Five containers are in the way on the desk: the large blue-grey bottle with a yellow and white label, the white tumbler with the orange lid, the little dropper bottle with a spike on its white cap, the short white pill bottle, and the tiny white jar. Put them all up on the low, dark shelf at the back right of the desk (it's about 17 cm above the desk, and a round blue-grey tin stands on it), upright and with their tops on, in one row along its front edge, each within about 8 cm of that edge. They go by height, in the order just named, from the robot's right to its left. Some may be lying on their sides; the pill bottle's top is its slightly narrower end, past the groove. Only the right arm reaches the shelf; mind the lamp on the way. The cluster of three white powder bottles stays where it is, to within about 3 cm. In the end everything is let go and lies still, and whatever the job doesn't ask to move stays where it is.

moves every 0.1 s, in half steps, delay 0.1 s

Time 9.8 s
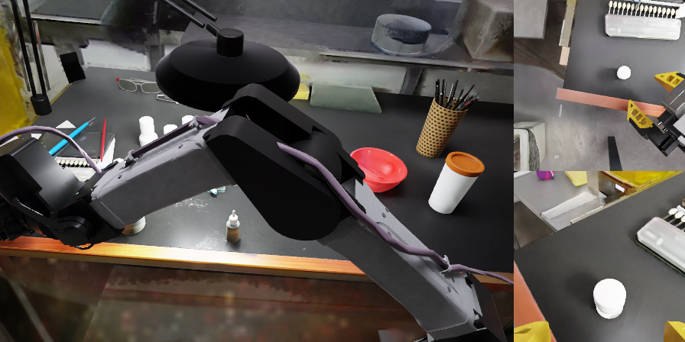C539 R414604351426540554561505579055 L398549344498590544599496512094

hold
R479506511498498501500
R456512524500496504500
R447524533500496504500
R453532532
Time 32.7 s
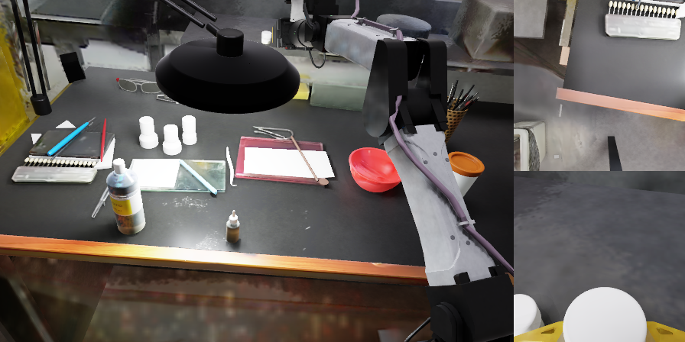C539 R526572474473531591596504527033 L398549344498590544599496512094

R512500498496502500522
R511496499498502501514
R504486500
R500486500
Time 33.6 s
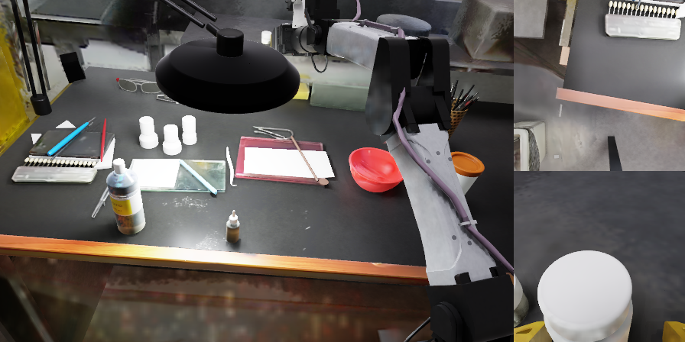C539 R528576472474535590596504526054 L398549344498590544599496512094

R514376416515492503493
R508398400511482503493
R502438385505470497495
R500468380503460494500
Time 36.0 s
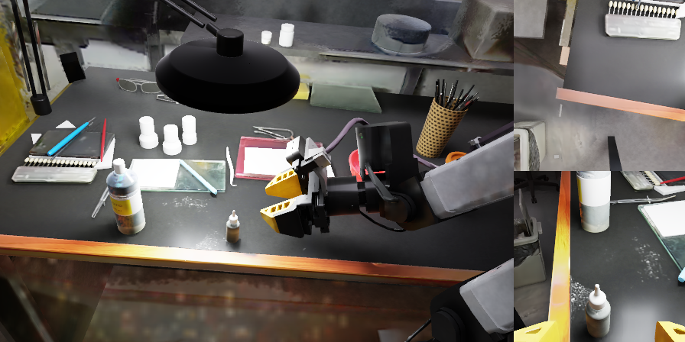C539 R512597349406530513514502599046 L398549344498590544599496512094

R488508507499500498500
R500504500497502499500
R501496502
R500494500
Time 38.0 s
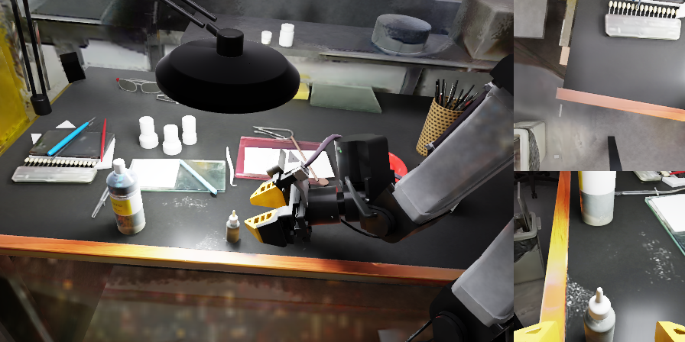C539 R507604350406531512513501599046 L398549344498590544599496512094

R451520519502502504500
R454512520
R461512516499502503500
R470508512
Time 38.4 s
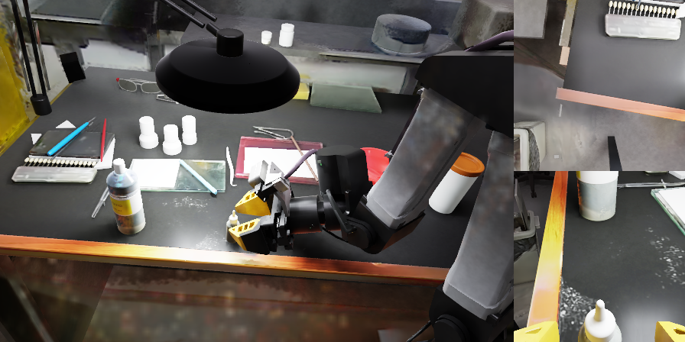C539 R501610351406531512513501599046 L398549344498590544599496512094

R474500511
R488502504499500503500
R503508496497500499500
R503504496
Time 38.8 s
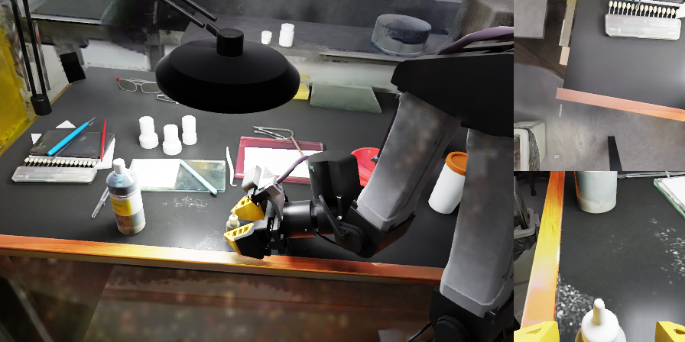C539 R499612351406532512514503599046 L398549344498590544599496512094

hold
hold
hold
R499498498498498501494
R499498498498498501494
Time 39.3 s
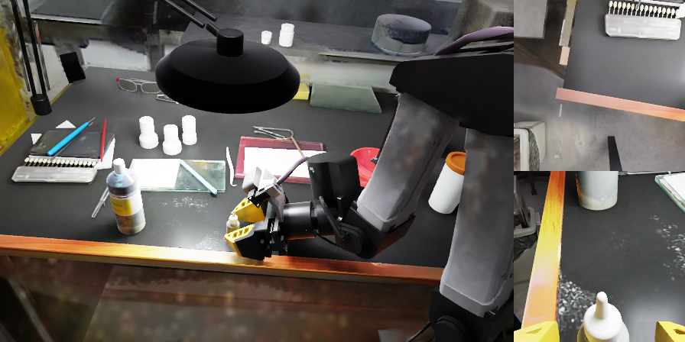C539 R500613350406533512514504599045 L398549344498590544599496512094

R499496498500498500488
R498496496500498500488
R497494499501498502488
R496490502502498504488
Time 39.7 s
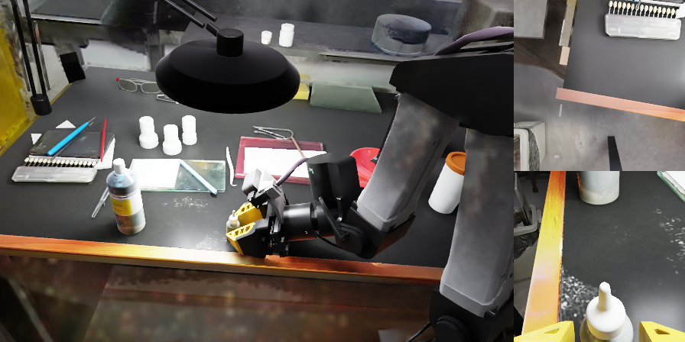C539 R500614350407534512514505599029 L398549344498590544599496512094

R496490502502498504488
R496492500502498504488
R496492500502498504490
R497492499502498504491
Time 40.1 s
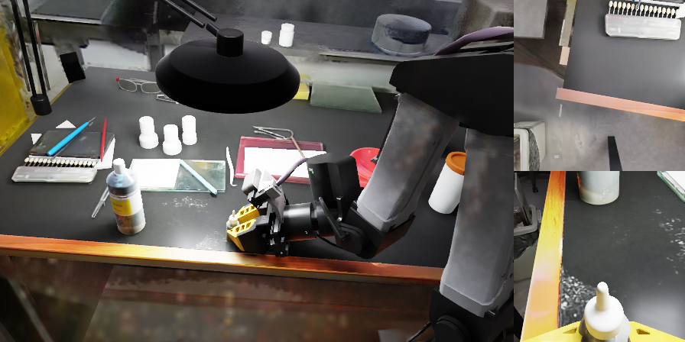C539 R500614350407534512514505599015 L398549344498590544599496512094

R497492499501498502495
R497492499501498502495
R490460507508498507494
R484426517516498514504
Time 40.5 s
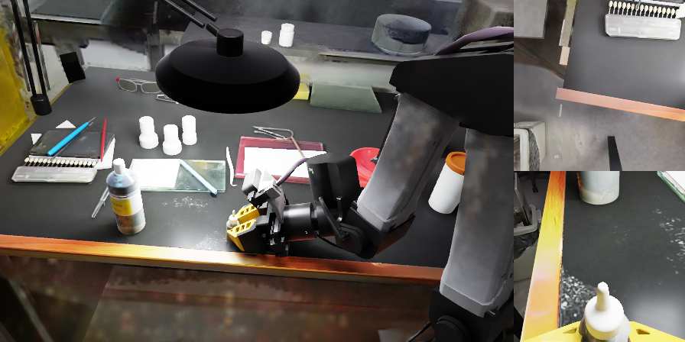C539 R500614350407534512514505599015 L398549344498590544599496512094

R492410532516504512500
R501406545511510508500
R531416588510528506500
R555422629515542510500
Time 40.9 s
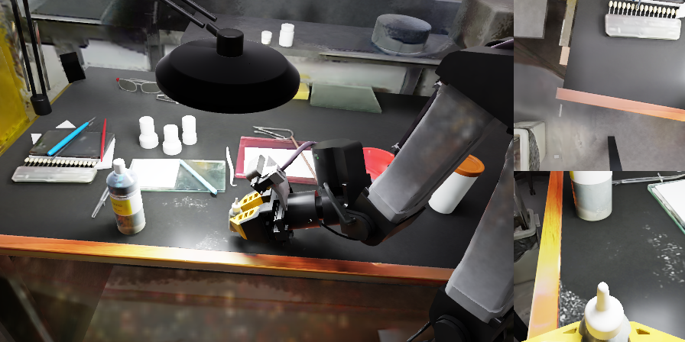C539 R502607353407534515517505598015 L398549344498590544599496512094

R576454652508552507500
R584482650501554502500
R584484648496554500500
R585482647496554500500
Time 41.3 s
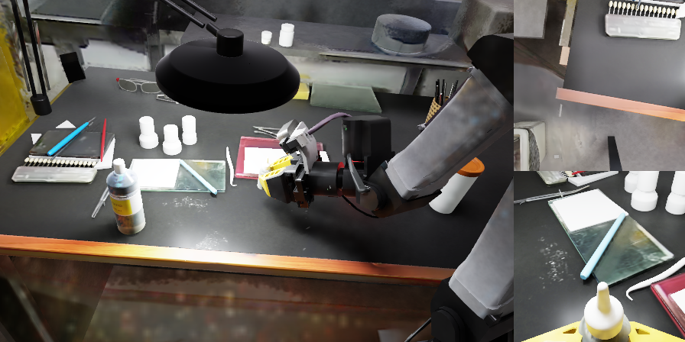C539 R515602374414532540544504590015 L398549344498590544599496512094

R577458654501552502500
R575446657504550503500
R563432657505546502500
R554422657505544502500
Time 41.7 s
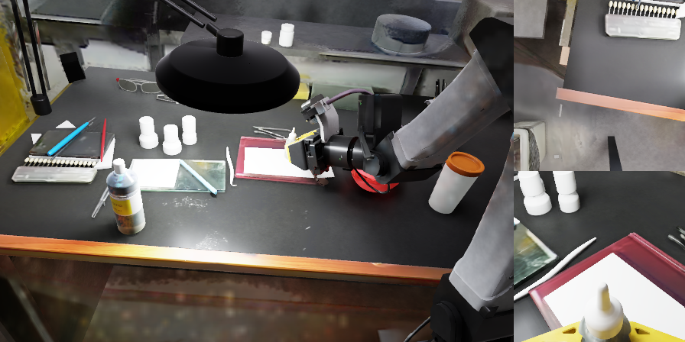C539 R528599396429535561566506575015 L398549344498590544599496512094

R544408655508542502500
R539400654510540502500
R537396650510542502500
R536392648507542501500
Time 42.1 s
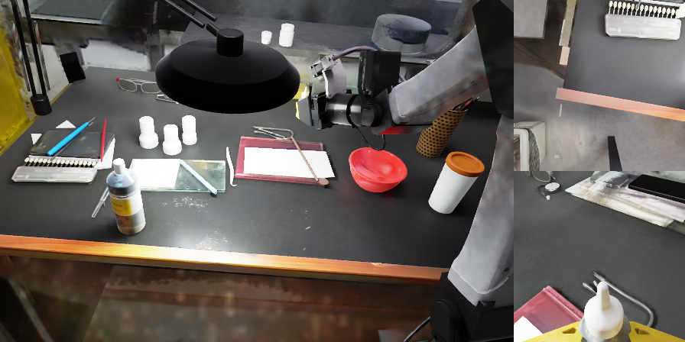C539 R534588419442535574580505560015 L398549344498590544599496512094

R537394641505544502500
R539392638505544502500
R538400631508542502500
R537406625508540502500
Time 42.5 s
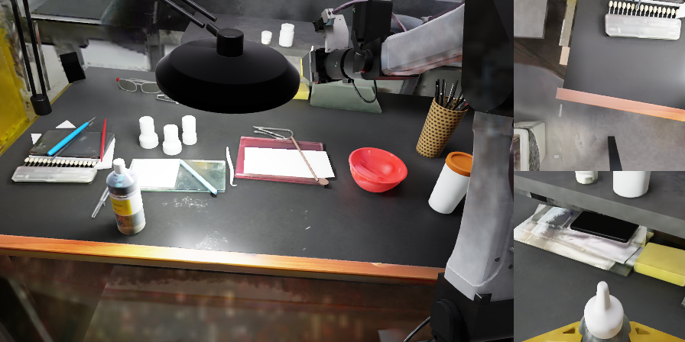C539 R537575440458537583590505544015 L398549344498590544599496512094

R537418616511538503500
R538426609511538503500
R535440595511534503500
R534450584513530502500
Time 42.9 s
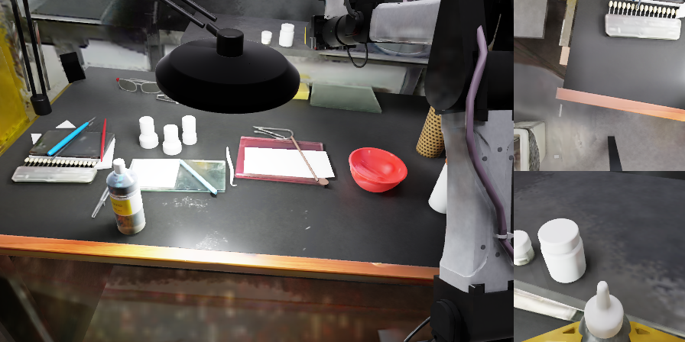C539 R541565458472536589596505528015 L398549344498590544599496512094

R525466568513524502500
R519478558511518503500
R513492545510512502500
R507498539511508503500
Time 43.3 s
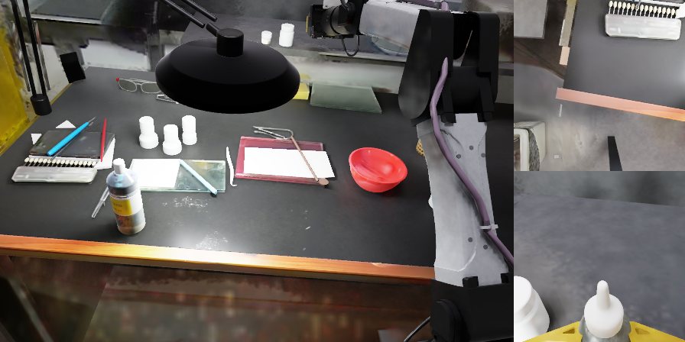C539 R543564469481533592598504519015 L398549344498590544599496512094

R505516527505506502500
R506530520501506502500
R507520512
R506510511504504500500
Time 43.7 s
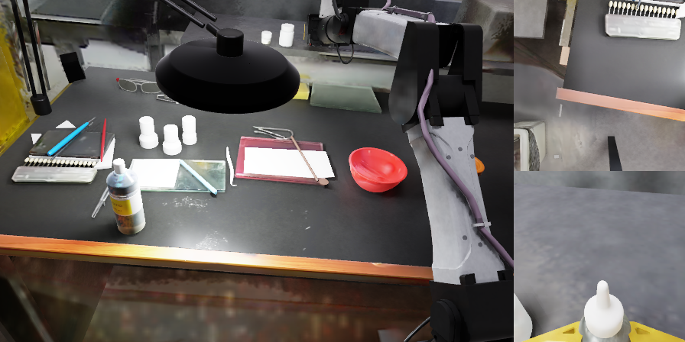C539 R543570472482534592598504518015 L398549344498590544599496512094

R504506507
R502512504500500500500
R503512501
R504506503
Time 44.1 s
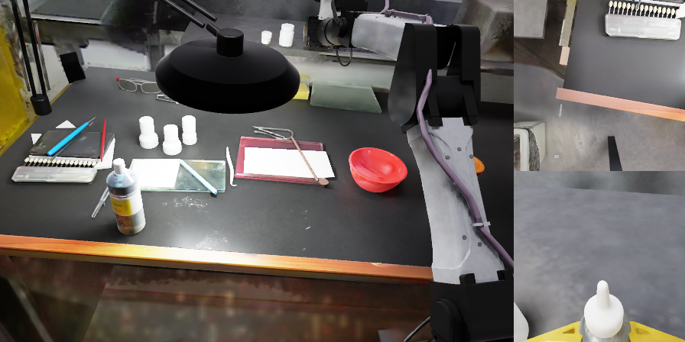C539 R543570473482532593598505518015 L398549344498590544599496512094

R504506503
R504504503
R504504503
R504504503
R504504503
R504504503
R504504503
R502504504
R501506502
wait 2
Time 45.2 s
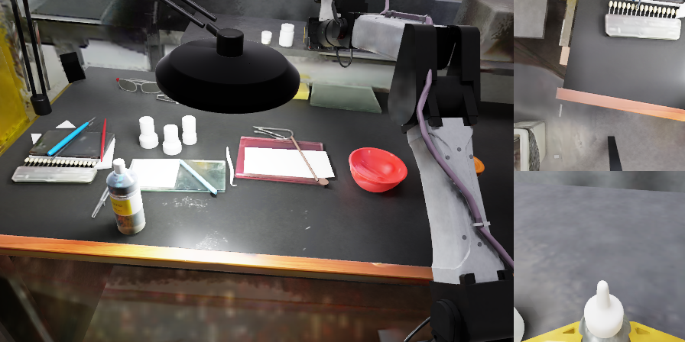C539 R544571473482533593598505517015 L398549344498590544599496512094

hold
R498486501498500501500
R497474499
R496468497495498503500
R495466498493496504500
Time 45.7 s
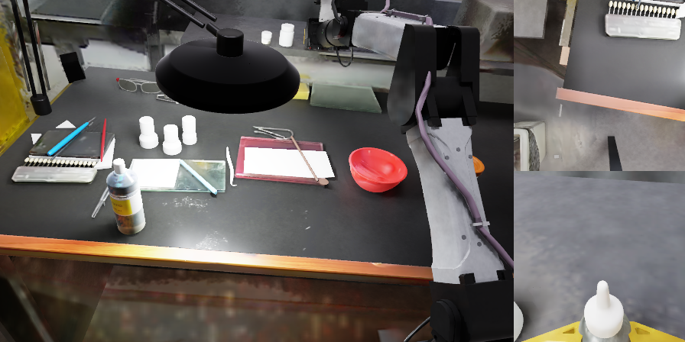C539 R544572472482537591598505517015 L398549344498590544599496512094

R495466498493496504500
R496468500497498504500
R496470502
R496472502502500504500
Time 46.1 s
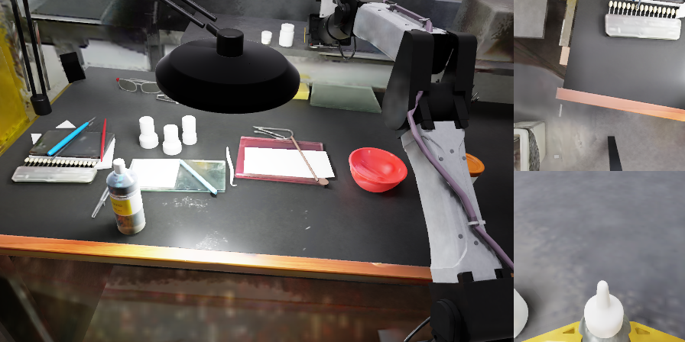C539 R544571471482543588598505518015 L398549344498590544599496512094

R496476502
R497478504
R499492503501500502500
R504504503498502501500
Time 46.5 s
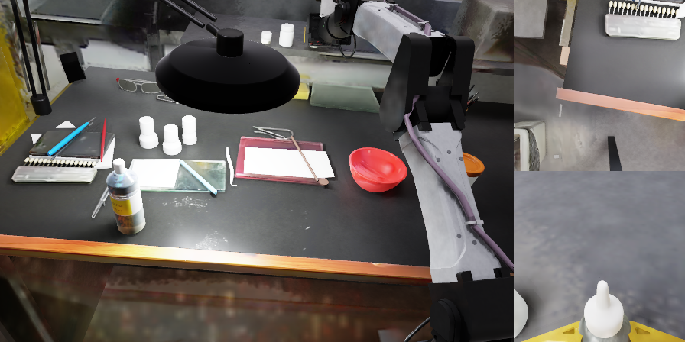C539 R544571471482544588598506517015 L398549344498590544599496512094

R504502503
hold
hold
hold
R503500501500502500533
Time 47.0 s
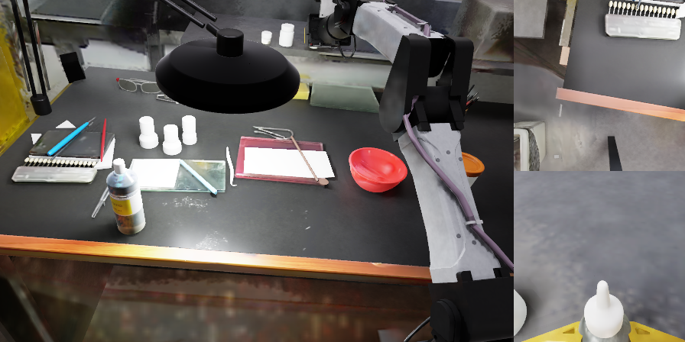C539 R544572471482545588598506517015 L398549344498590544599496512094

R503498501500502500533
R501496502500502500518
R500492500
R501484502
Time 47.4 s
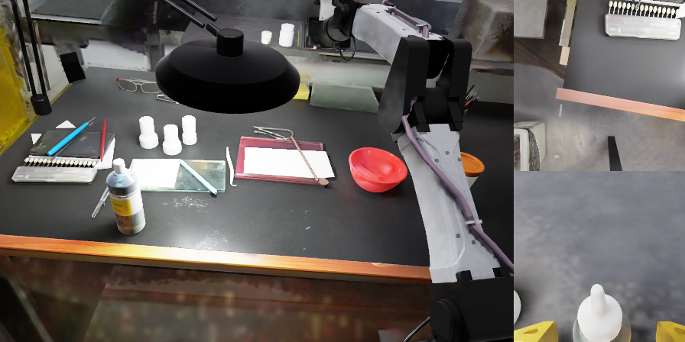C539 R544574471482547587598506517047 L398549344498590544599496512094

R500480500
R502438487510502502500
R505398475515502503500
R508390455515500503500
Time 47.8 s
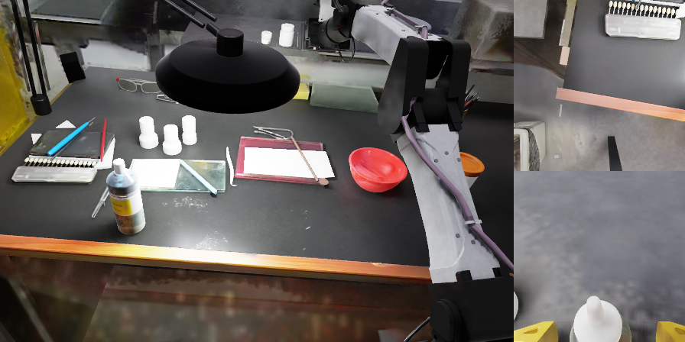C539 R544575471482547586598506517047 L398549344498590544599496512094

R511368440520500503500
R516368415517492502540
R518386398510486502540
R526422384504476498525
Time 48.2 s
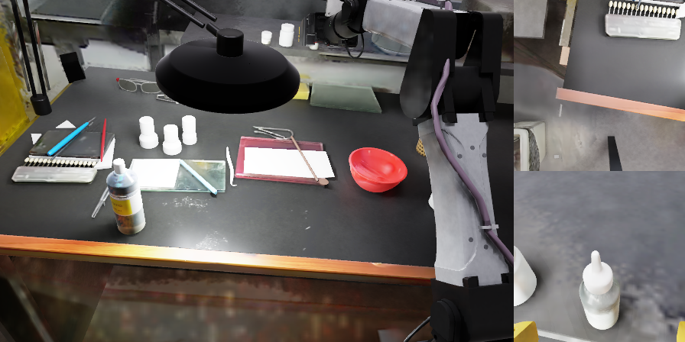C539 R546568463482546587598506517077 L398549344498590544599496512094

R530448378503470496506
R535468370504466495500
R535476366509464495500
R536476359513464495500
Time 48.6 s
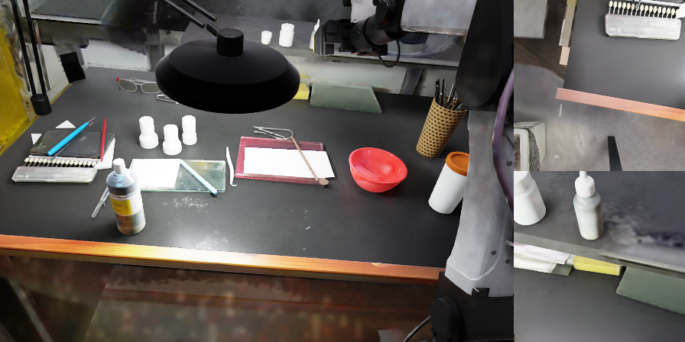C539 R555568444474550582596507526092 L398549344498590544599496512094

R535474352518462495500
R539476348524464494500
R542478349527464495500
R542486349528466494500
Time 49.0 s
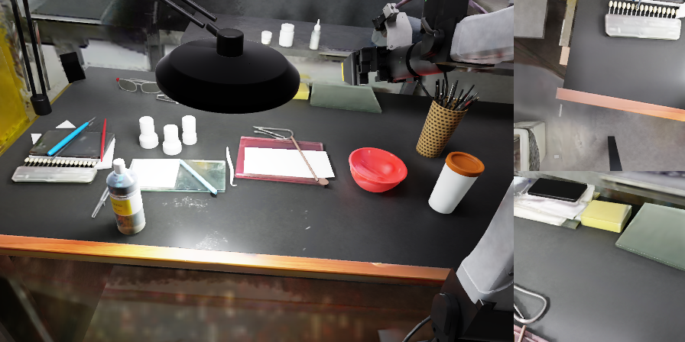C539 R566571421465547581592505538092 L398549344498590544599496512094

R538492350528468494500
R535496350533472494500
R536496351536474495500
R537496353539480493500
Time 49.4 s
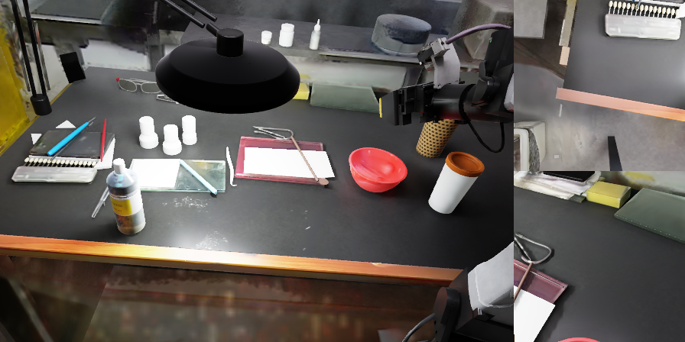C539 R579575398460540583590500544092 L398549344498590544599496512094

R537496353542484494500
R537500358540492494500
R538506364539498497500
R540516375534506504500
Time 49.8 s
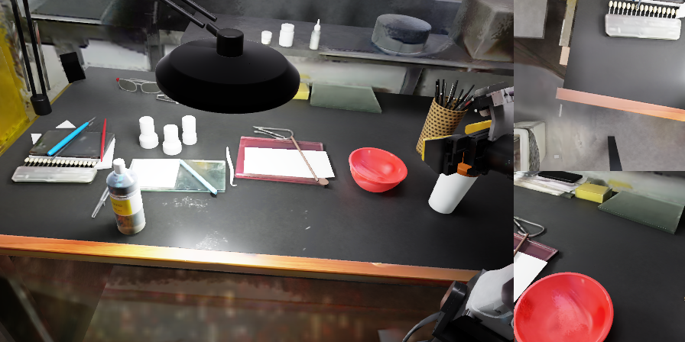C539 R592579374465526590592493538092 L398549344498590544599496512094

R542524383531512511500
R542536412523516517500
R545546440518516520500
R528544485504508516500
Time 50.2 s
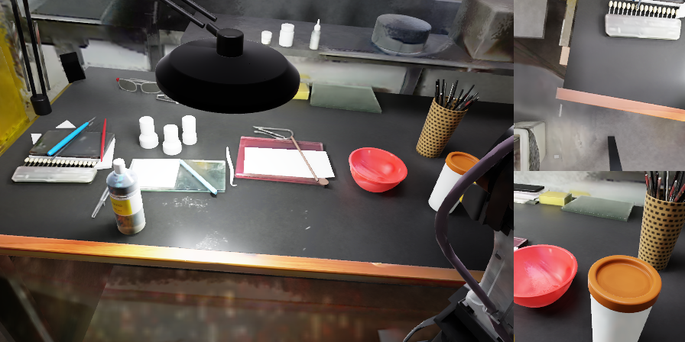C539 R606586356480514597598497520092 L398549344498590544599496512094

R514532518496502509500
R502512529496496502500
R501508527
R494506510497498504500
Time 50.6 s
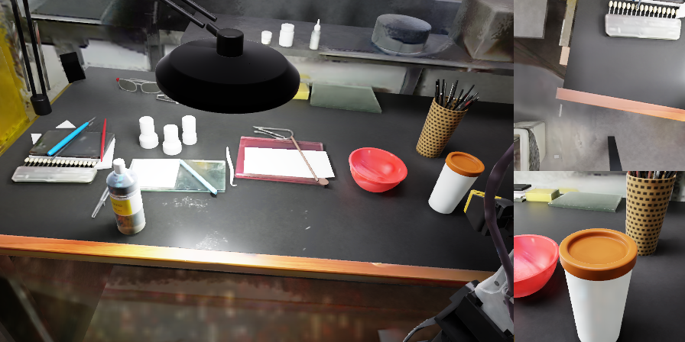C539 R610592357483514598598501517092 L398549344498590544599496512094

R487506498498498505500
R486500496
R487498498
R488496499
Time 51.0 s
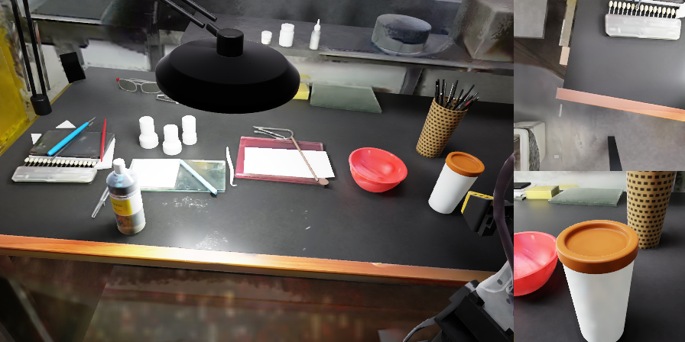C539 R610594358482515597598505517092 L398549344498590544599496512094

R488496499
R490496498
R490496498
R490496498
R488496499
R488496499
R490496498
R490496498
R490496498
R488496499
R487500509
R484502522503498496500
R479512529
R479520529496500509500
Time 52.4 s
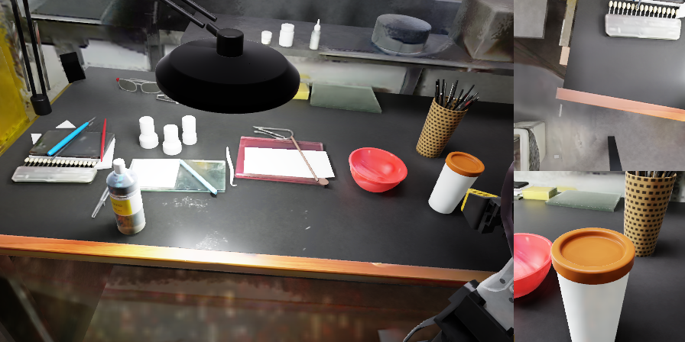C539 R610593360482513598598498518092 L398549344498590544599496512094

R482522530497502511500
R483522532496502509500
R490518541498502508500
R498508551502502504500
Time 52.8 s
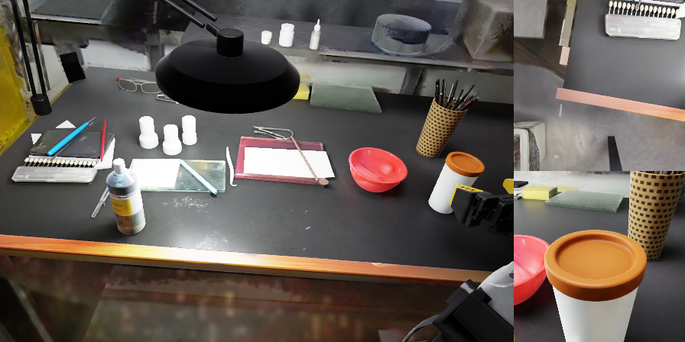C539 R609596366482513597598499518092 L398549344498590544599496512094

R499510557
R497512563
R493514556500504504494
R492512549500504504494
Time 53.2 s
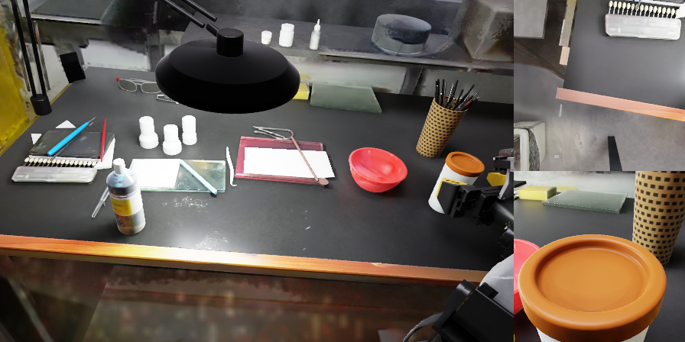C539 R607600374481512597598499519091 L398549344498590544599496512094

R496506539499504503491
R497502533501502502494
R497502511501502502500
R492508493497500504500
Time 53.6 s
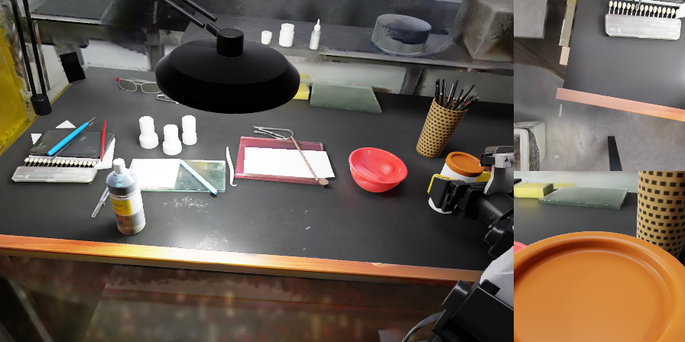C539 R606603380482513597598502518081 L398549344498590544599496512094

R491504491497500504491
R491500491499500503491
R490498494498498501482
R490498494498498501482
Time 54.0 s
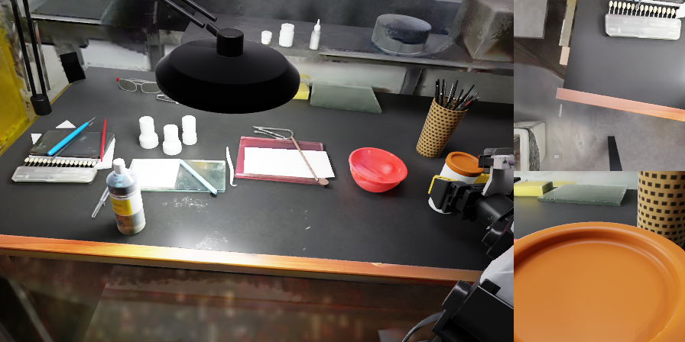C539 R606604379482514597598504518069 L398549344498590544599496512094

R491496496500498500482
R492492498503498496482
R491492496504498498482
R491492496504498498491
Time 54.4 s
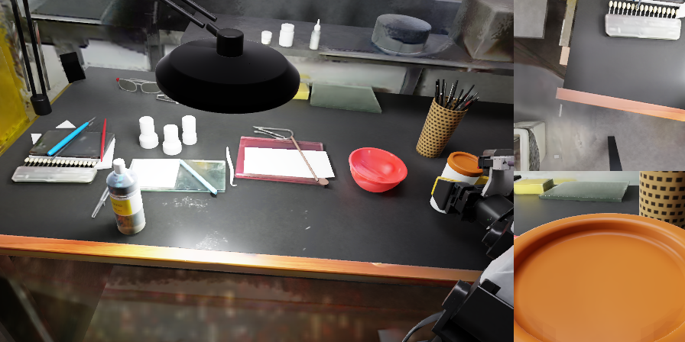C539 R606605379481515597598505518056 L398549344498590544599496512094

R491492496502498499491
R496460500507498492491
R500428504513500486490
R496402518513498486490
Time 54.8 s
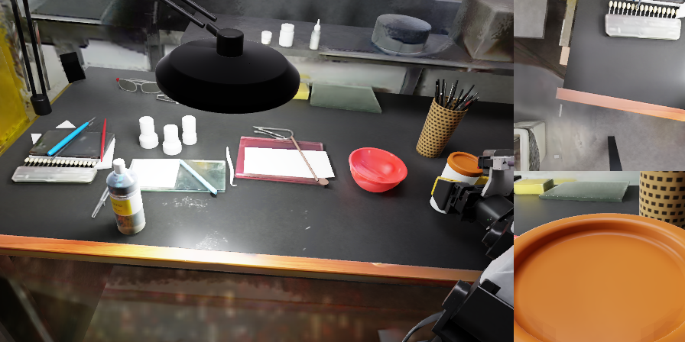C539 R606604379482515597598505518056 L398549344498590544599496512094

R491386534511496487490
R476366565513492486490
R462344590522490482490
R440342600523484483490
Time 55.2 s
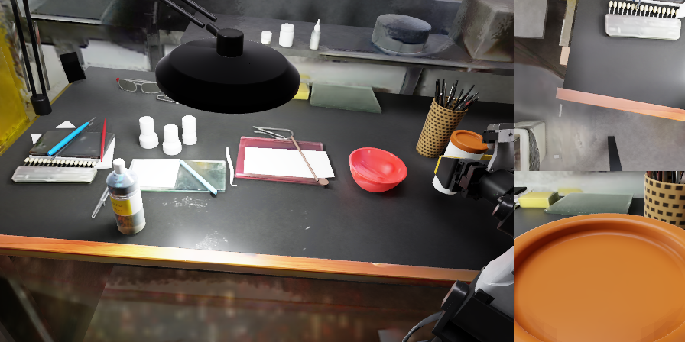C539 R603592385479516596598505521056 L398549344498590544599496512094

R424352600519480492490
R411382602509476500490
R404404605503472505490
R408408612505476504490
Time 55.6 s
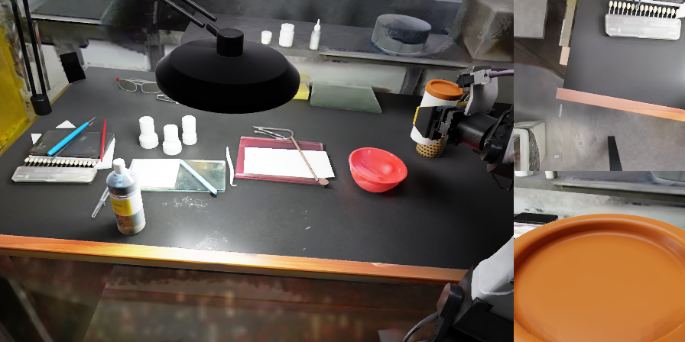C539 R591577402465514593594504534056 L398549344498590544599496512094

R414414619504480503490
R425410624506488499490
R434402628512492496490
R440404630513498495490
